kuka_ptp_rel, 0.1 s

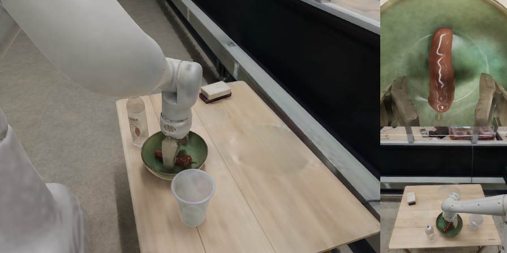R joints -12 46 56 97 -42 59 -82, 481 -55 42, -1 0 -100, 65 76 -1, 99. Camera 334 -622 621, 25 74 -62, 95 -32 0

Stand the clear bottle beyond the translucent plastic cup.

PTP_REL {A1 -0.47, A2 -2.34, A3 1.22, A4 0.04, A5 2.10, A6 1.46, A7 -0.50}
GRIP(100.1)
